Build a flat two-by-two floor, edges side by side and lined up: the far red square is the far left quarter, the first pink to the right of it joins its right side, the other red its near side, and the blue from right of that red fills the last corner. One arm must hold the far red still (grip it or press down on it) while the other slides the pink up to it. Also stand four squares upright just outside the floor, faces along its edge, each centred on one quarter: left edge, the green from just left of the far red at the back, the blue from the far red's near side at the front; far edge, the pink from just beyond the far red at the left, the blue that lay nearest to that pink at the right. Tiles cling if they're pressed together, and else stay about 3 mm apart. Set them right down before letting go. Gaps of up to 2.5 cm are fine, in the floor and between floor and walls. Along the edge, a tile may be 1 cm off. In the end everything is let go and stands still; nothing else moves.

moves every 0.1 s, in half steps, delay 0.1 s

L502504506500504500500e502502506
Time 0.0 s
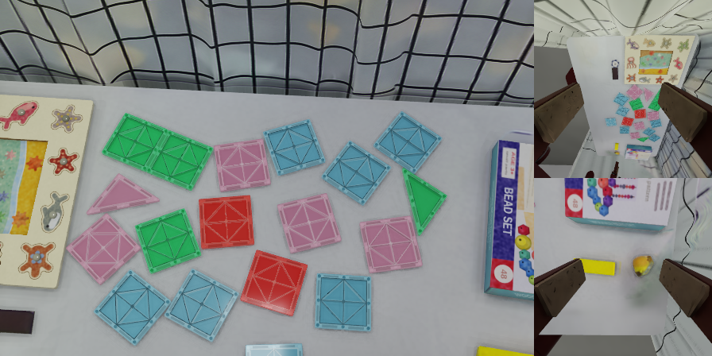C566 R597705289500597523600502493074e612690232 L399648312502600498506502600074e384535256

R494500500 L513514523502514502500e505510524
R494500500 L527530543504528504500e511522547
L544550562504540504500e518538571
L560568575504550504500e525554589
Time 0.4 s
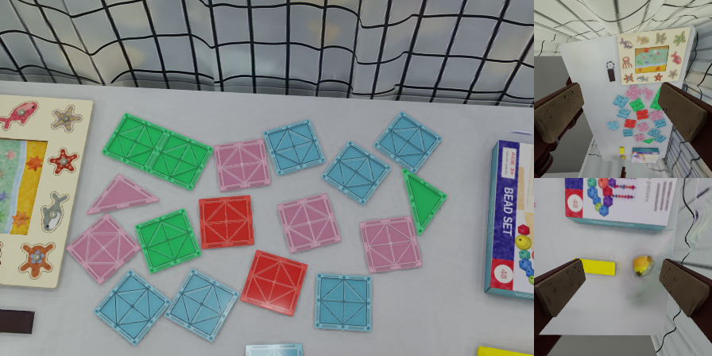C566 R597705289500597523600502493074e612690232 L402653319499600500519500598074e386539263

L581588577504560502500e530572600
L603604576504566498500e532590604
L622620567504568492500e534606604
L639630554505568488500e534622596
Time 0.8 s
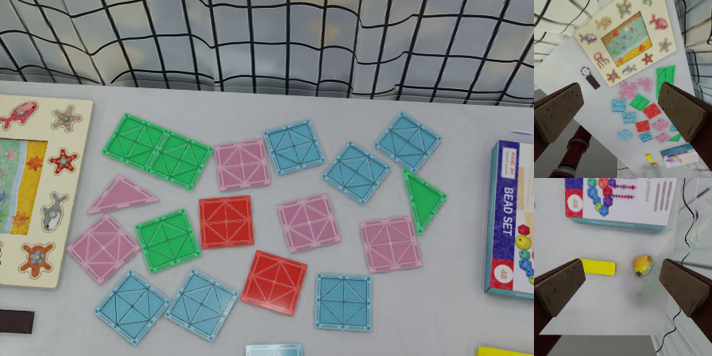C566 R597705289500597523600502493074e612690232 L420672335500600504560497580074e392555283

L652632537505566484500e535632586
L657632517505564480500e534640572
L656626501507556476500e531642556
L650614487507548476500e530638540
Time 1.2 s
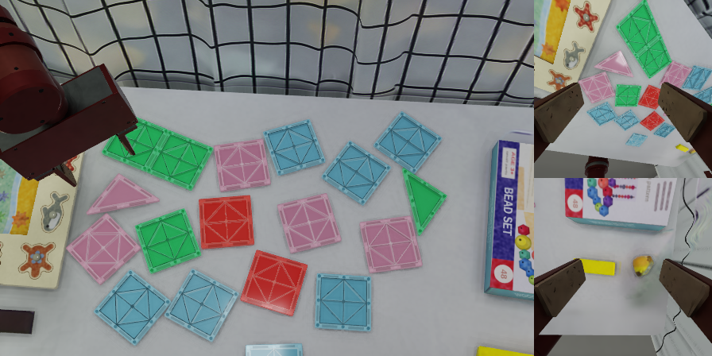C566 R597705289500597523600502493074e612690232 L451700343515599505589484542074e399583300

L635598478507542476500e528630526
L617582473507534478500e523614513
L593564475505524482500e520594505
L569544480503516486500e514568499
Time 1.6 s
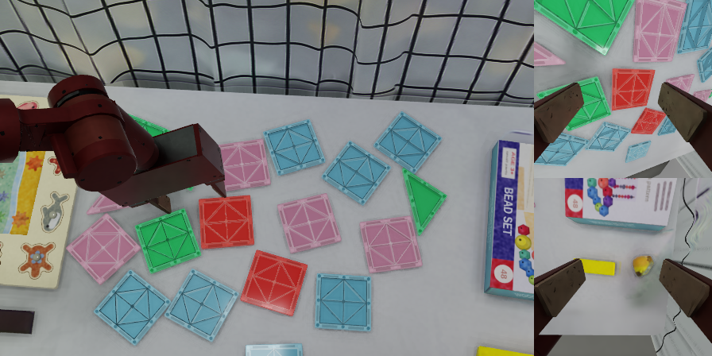C566 R597705289500597523600502493074e612690232 L477719339532595504594468514074e404607305

L539524488502510492500e508540500
L516506495e502514500
L506496500
L504494500
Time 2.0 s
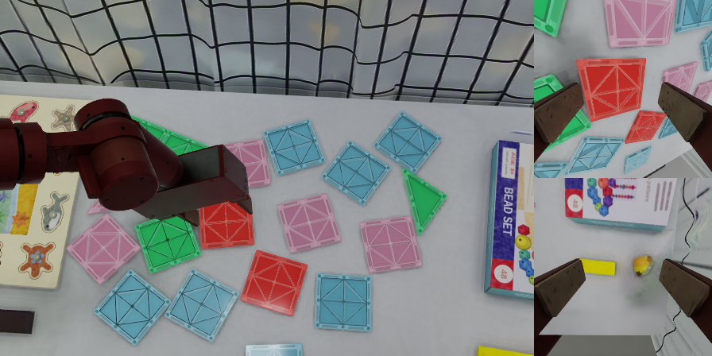C566 R597705289500597523600502493074e612690232 L484724337536593503593464508074e406616305

L504496500
hold
R494502506e498500500
R477508525506500500500e490502505
R455514551512498499500e480506509
R432520570516496499500e471506516
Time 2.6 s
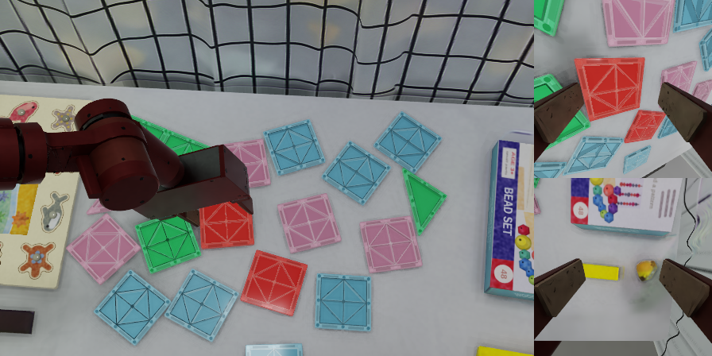C566 R593706293500597526600501493074e610690233 L484724337537593503593463508074e406616305

R409522585522494499500e463506520
R387520593526492498500e459506524
R369516594530490498500e455504527
R355512589534486498500e455502527
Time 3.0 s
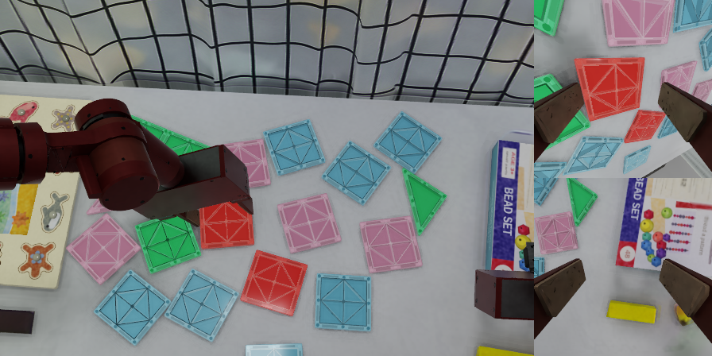C566 R573710311500591542600502497074e603692237 L484724337537593503593463508074e406616305

R344506579536482500500e457500527
R341500563536480502500e459498524
R346496547534478502500e463498522
R360494532530478502500e467496522
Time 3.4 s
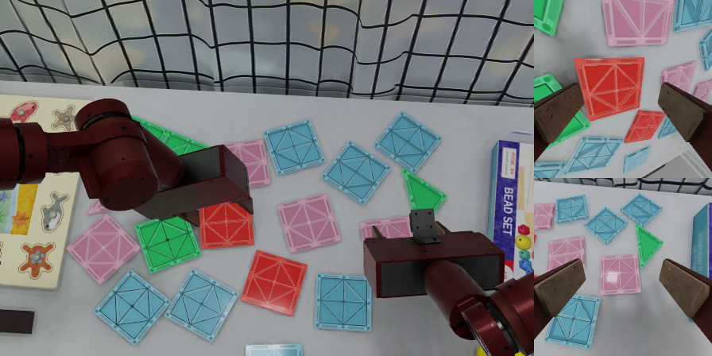C566 R541711327493577564599502510074e594692242 L484724337537593503593463508074e406616305

R381494519526480502500e475496517
R408494507520482503500e483496513
R446496503510488501500e490498507
R480498501e494498504
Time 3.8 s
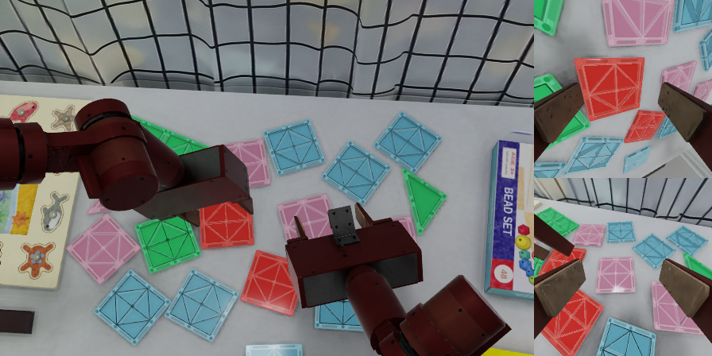C566 R518710330482565574597501523074e590691245 L485724337537593503593463508074e406616305

hold
hold
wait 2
R500522502e503504490
R500566500e509512475
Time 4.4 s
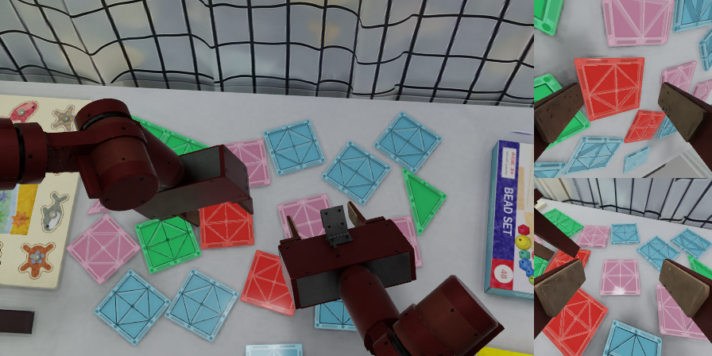C566 R517711331481564574597501524074e589691245 L485724337537593503593463508074e406616305

R502578498e510512471
R500542496e505506486
R500508498
hold
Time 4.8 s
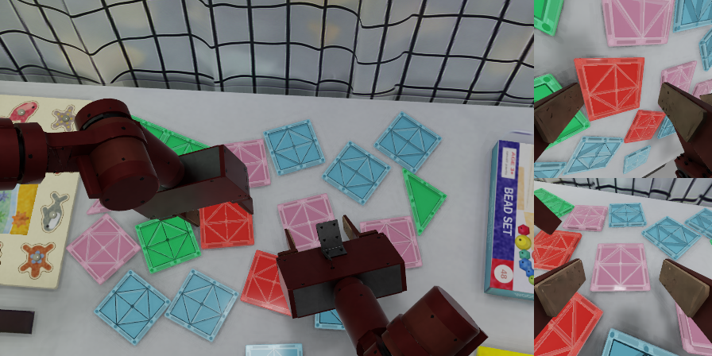C566 R516722331481565574597501524074e590693242 L485724337537593503593463508074e406616305

hold
hold
R498506502500500500481 L500502496500500500460
R496512504500500500481 L502504492500500500460
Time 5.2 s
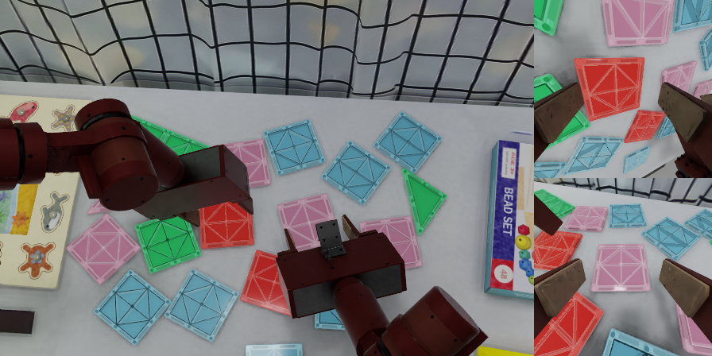C566 R516722331481565574597501524068e590693242 L485724337537593503593463508062e406616305

R496514506500498500493 L501504490500500500460
R496514506 L501506490500500500462
R498512504e493506488 L501506490500500500480
R500510500e493506484 L501504490
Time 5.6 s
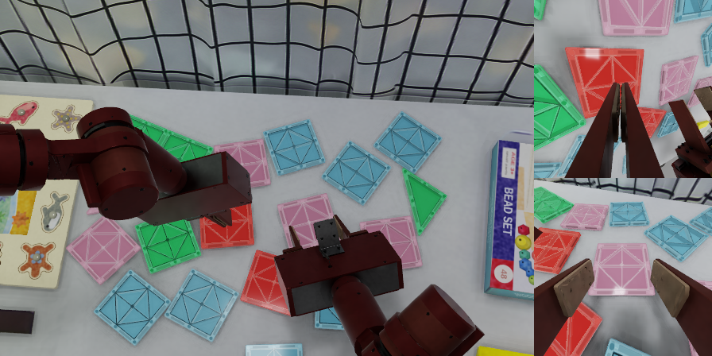C566 R516724332480564574597501525056e590693242 L486725334537593502592463508000e406616305

R500510498 L501504490e492510500
R500508500 L502506492e490512501
R500506500 L501506490
R500506500 L501506490
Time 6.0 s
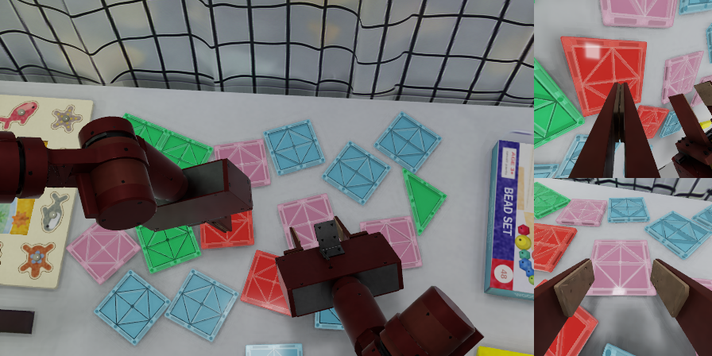C566 R516726332480564574597500525055e589693240 L486726333537593503593463508000e406617305

R500504500 L502508494
L500508498
L498508498
L498508498
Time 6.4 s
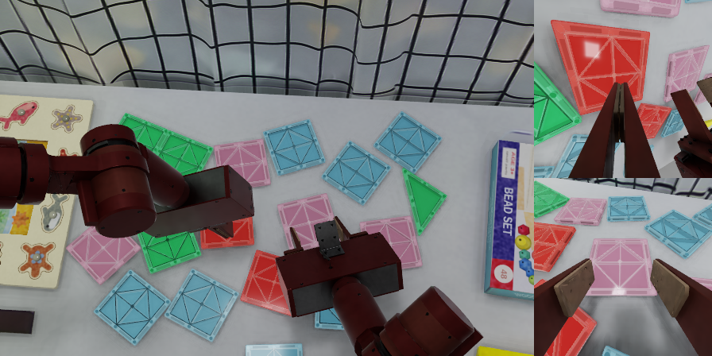C566 R516726332480564574597501525055e589694240 L486727331537593503592463508000e406617305

Re495504490 L498508496e490514501
Re493504488 L496508494e488514501
R498500500500502502500 L496506496
R494500500
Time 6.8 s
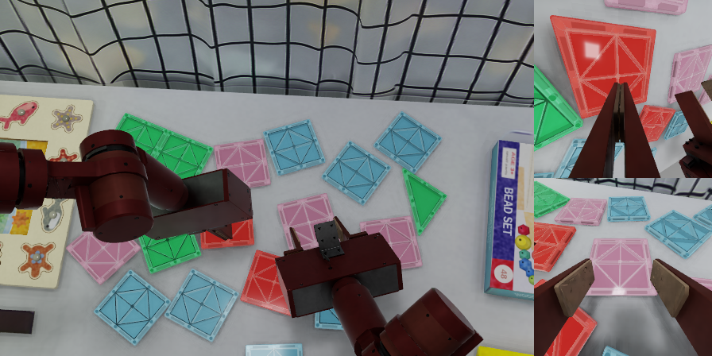C566 R516726332480564574597501525055e588694239 L486728331537593503592463507000e405619305

R492500500500506502500
R488500503500508502500
R486500503500508500500
R488500501500508500500
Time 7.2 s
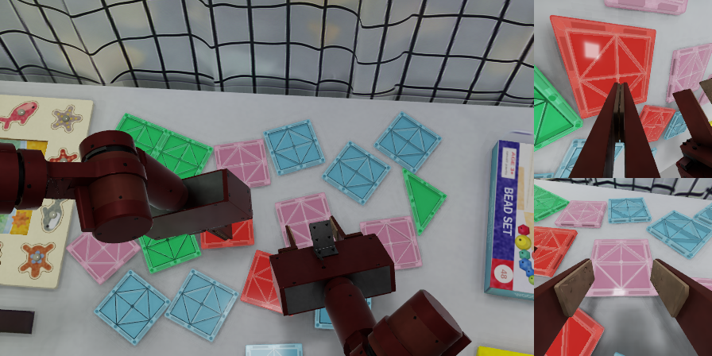C566 R514726333483564575598501521055e585694239 L486728331537593503592462507000e405619305

R488500501500508500500
R488500501500508500500
R492500500
R492500500500504500500
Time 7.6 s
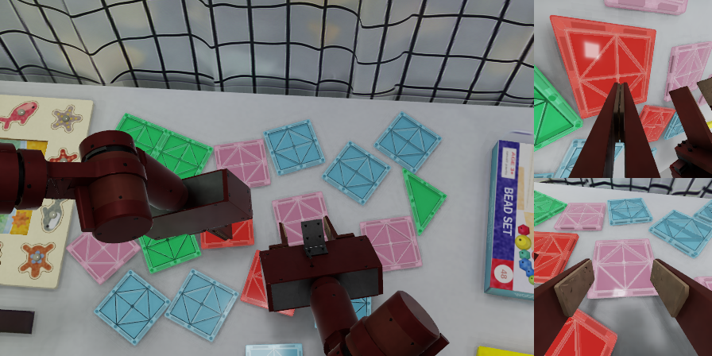C566 R512726333487564576599501516055e580694239 L486728331537593503592462507000e405619305

R492500500500506500500
R492500500
R492500500500504502500
R492500500
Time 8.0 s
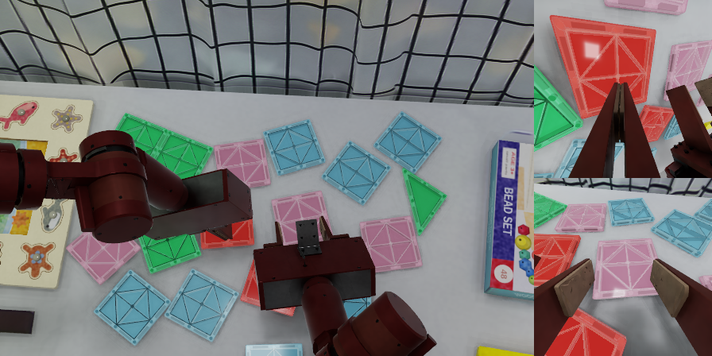C566 R511726333490564577599501513055e577694239 L486728331537593503592462507000e405619305

R492500500498504500500
R494500500
R494500500500504500500
R496500500
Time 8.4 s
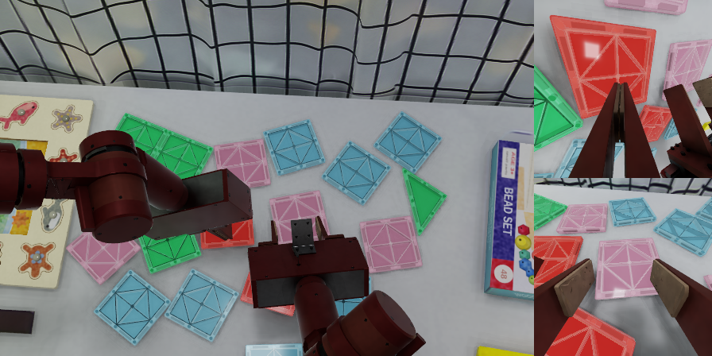C566 R509726333491564576599501510055e574693239 L486728331537593503592462507000e405619305

R496500500500504502500
R496500500
R494500500500504500500
R496502500
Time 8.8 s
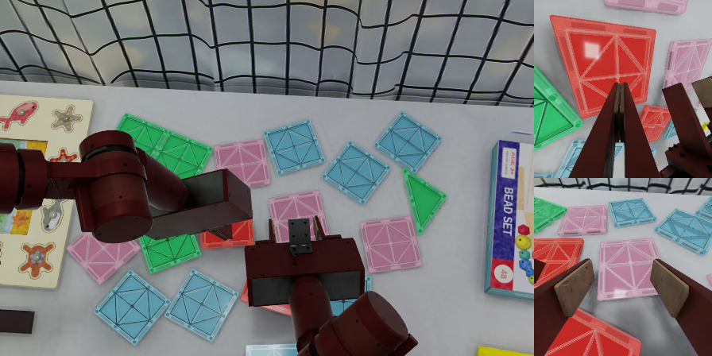C566 R509726334493564577600501508055e573693239 L486728331537593503592462507000e405619305

R496502500
R496500500498502500500
R496500500498504500500
R494500500
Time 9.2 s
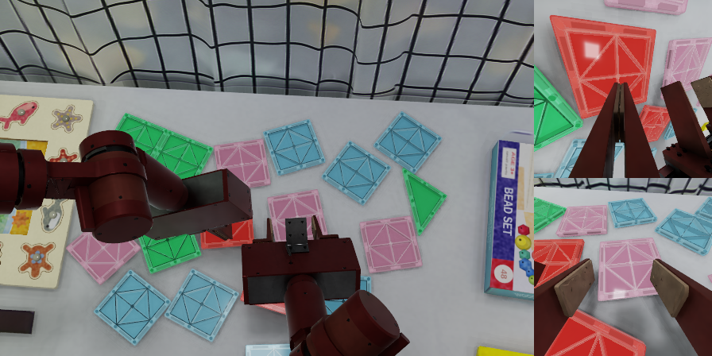C566 R508726334495564577600501506055e571693239 L486728331537593503592462507000e405619305

R494500500500504502500
R496502498
hold
hold
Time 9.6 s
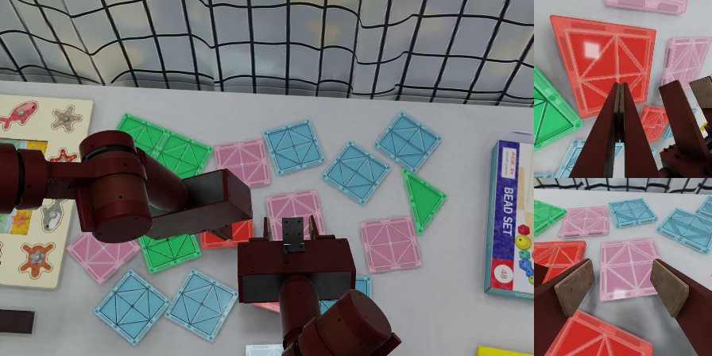C566 R507726334496564577600501504055e569692239 L486728331537593503592462507000e405619305

hold
hold
hold
hold
hold
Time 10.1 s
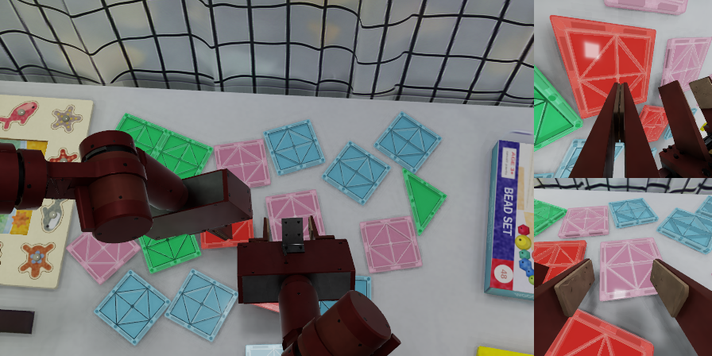C566 R507726334496564577600501504055e569692239 L486728331537593503592462507000e405619305

R500494500
R500486500
R510488501500494498500
R520494501500488498500
R524498501502488498500
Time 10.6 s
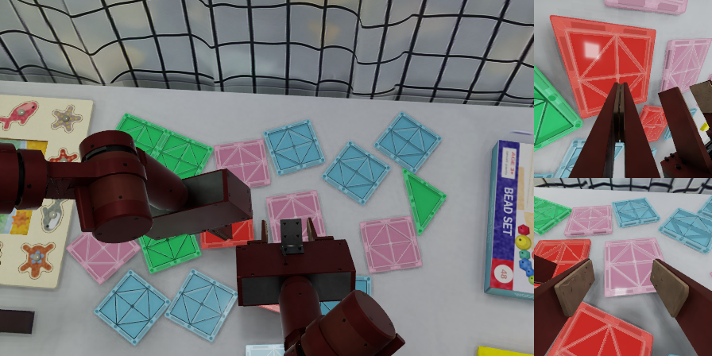C566 R507725333493565576600502508055e570693239 L486728331537593503592462507000e405619305

R514502501502488498500
R506506502500486500500
R502508502500492500500
R502510502
